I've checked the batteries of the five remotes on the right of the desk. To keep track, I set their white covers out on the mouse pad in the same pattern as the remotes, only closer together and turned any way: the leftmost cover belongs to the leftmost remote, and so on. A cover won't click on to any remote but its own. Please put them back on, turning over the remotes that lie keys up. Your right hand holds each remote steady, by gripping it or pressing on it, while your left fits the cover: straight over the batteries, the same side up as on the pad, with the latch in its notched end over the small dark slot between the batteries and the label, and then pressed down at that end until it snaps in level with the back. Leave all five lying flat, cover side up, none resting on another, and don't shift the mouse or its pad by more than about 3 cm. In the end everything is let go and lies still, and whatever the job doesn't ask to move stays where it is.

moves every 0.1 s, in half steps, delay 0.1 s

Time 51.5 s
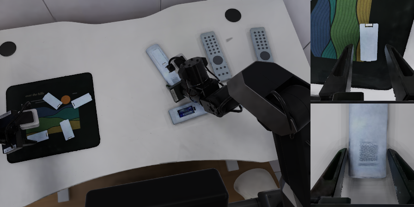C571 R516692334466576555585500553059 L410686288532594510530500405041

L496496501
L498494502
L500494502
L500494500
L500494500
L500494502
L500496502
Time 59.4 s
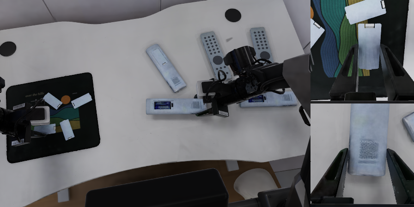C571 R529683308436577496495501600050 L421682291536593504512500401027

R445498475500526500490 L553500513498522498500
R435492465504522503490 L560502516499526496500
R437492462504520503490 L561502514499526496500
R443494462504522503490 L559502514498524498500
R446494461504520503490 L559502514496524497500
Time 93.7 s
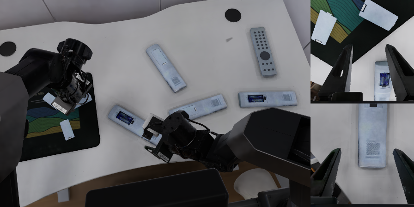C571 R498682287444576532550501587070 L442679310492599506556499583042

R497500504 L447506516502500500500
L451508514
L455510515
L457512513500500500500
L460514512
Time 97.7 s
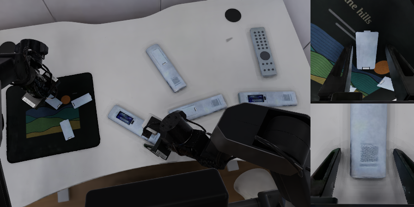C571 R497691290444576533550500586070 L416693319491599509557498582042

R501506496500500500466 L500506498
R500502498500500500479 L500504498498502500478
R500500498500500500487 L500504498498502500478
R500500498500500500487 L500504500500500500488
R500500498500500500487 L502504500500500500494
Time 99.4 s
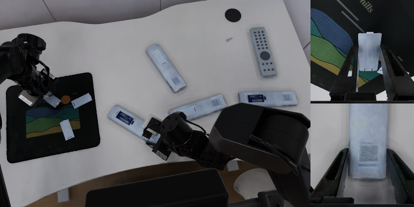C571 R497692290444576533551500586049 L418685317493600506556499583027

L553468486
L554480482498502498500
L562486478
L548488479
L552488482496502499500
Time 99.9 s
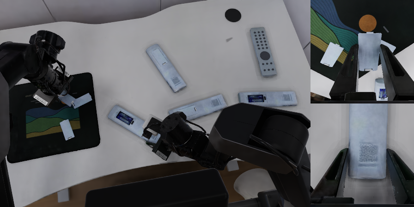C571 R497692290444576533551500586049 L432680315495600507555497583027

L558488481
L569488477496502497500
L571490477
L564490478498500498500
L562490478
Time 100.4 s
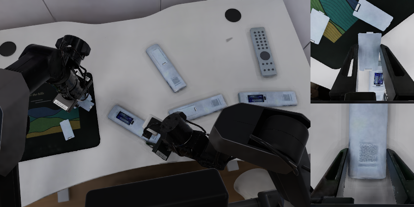C571 R497692290444576533551500586049 L446680311497600504553498585027

L558490479496502497500
L556492481
L552494482498500500500
L548494479
L544496481496502499500
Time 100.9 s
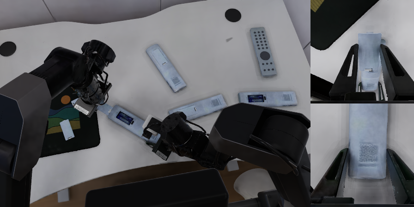C571 R497692290444576533551500586049 L460679308500600503552497586027

L541498482
L537502486
L533504483498500500500
L527508484
L520512487
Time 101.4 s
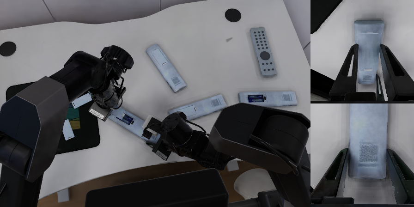C571 R497692290444576533551500586049 L469681305501600502551498586027

L511506492
L506506491
L506508491
L505506493
L503504492
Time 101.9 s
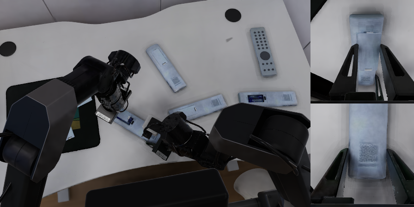C571 R497692290444576533551500586049 L472684304501600502551497586027

L505504493
L503502492
L503504492
L503504494
L501502494
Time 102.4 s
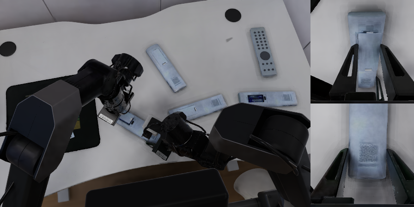C571 R497692290444576533551500586049 L474687304501600502551497586027

L499498494
L499494496
L499492496
L498492498
L496492497
L498494498
L498496498
L498496498
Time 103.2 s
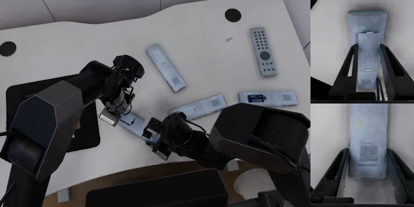C571 R497692290444576533551500586049 L474687304501600502552497586027

hold
hold
hold
L500506498
L501512496
L501514496
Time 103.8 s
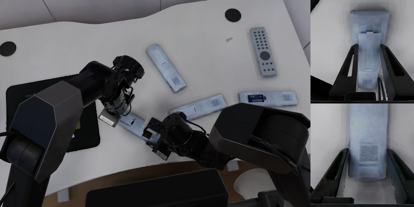C571 R497692290444576533551500586049 L474687303501600501552498586027

L503516496
L502510498
L502504500
L502502502
L501502504
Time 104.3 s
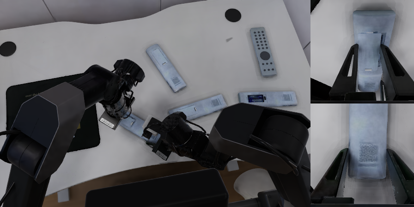C571 R497692290444576533551500586049 L474689302501600501552499586027

L501502504
L501500504
L502500502
L501500504
L503500507500498500500
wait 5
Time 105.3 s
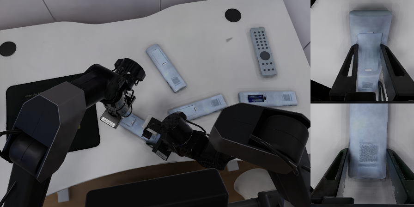C571 R497692290444576533551500586049 L474690303501600502551498586027

L500500500500498500514
L500500500500500500512
L500500500500500500507
hold
hold
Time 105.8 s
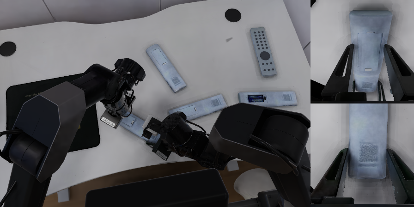C571 R497692290444576533551500586049 L474690303501600501550498586038

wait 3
L500492500
L500482500
L507478495
L515478492
L525484486502502500496
L531490485
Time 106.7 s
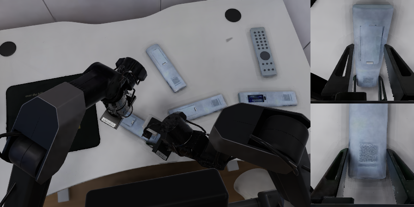C571 R497692290444576533551500586049 L475687301500600501550499587037

L522496487
L514500490500500498481
L511504492500500498481
L509508495500500498490
L507514497
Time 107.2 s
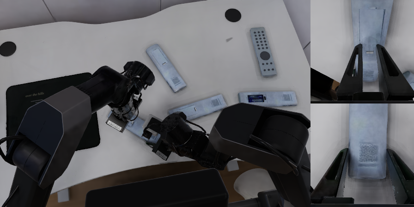C571 R497692290444576533551500586049 L479686299500600502550498586017

L504516499
L502518498
L502518498
L502518498
L502516498
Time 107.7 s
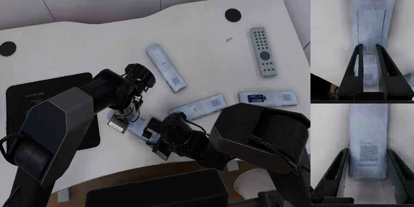C571 R497692290444576533551500586049 L480689299501600502550497586016

L502512498
L500508498
L500508498
L500508498
L500508498
L500506498
L500506498
L500508498
L500488498
L500468498
R500482500 L488444498500506502525
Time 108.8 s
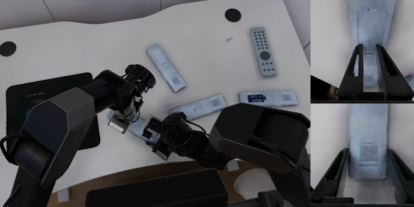C571 R497692290444576533551500586049 L479689299500600502550499586016

R500464500 L482424501504512501525
R514448516500504502490 L461438502506518499514
R525438536501510504490 L441460503506520499500
R520450538503510505490 L447478502504510501500
R523472544503514505490 L451486502506510501500
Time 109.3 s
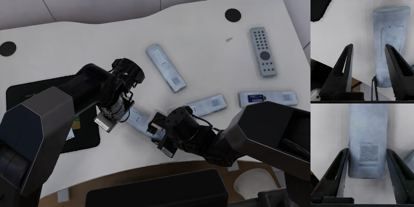C571 R502685292447578533553500585049 L472679297499600502562499578041

R536488554502518502490 L449490502506516501500
R538494553502518500490 L451488500504512501500
R535492556502520502490 L451488502506512501500
R538494563502522502490 L447490502506514501500
R532494554502518502490 L456490499504510501500
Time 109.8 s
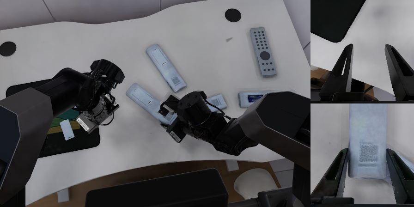C571 R510683303452577541564500577049 L461680297498600504573498568041

R534494552502518502490 L455490501504510501500
R539494557502520502490 L451494500506514501500
R531494548502518502490 L461494502504508501500
R533494546502518502490 L462496500504508503500
R542496551502520500490 L457500501506514503500
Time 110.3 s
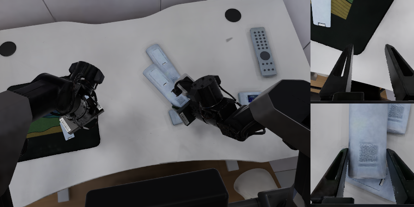C571 R519683314458577548575500566049 L451680296497600506581498559041

R534496542502516500490 L466498499504506501500
R534496538502516502490 L467498501504504501500
R544496542502518502490 L463500502504512501500
R557496548502522500490 L458504499502512500500
R558494544502522500490 L458504499504510501500
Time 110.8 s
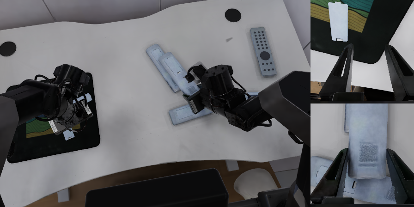C571 R529683323465577553584500555049 L443682296496600508587499549041

R554494539502522502490 L464504500504508501500
R552492539502520502490 L468504499502506500500
R551492537502518500490 L474504500502506500500
R549492536504518501490 L476504500
R545492534504518503490 L478504500
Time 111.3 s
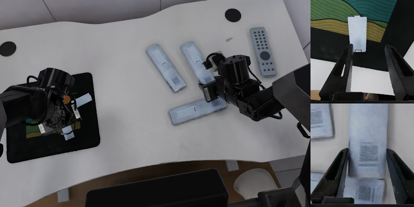C571 R542684331475578558591500541049 L435684295495599510591500541041

R541494533504516503490 L480502501502500498500
R537498532502514500490 L484502501
R535502532502514500490 L486502502
R530508529502510500490 L489498502
R526514526502508500490 L496496501
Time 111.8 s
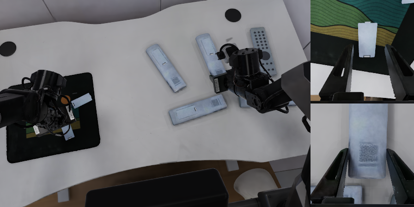C571 R551684337481577560595500530049 L431686295496599510591500541041

R517518521502506500490 L498496502
R512520516 L500496502
R507512509 L500496502
R503510507 L500496502
R501510506 L500496502
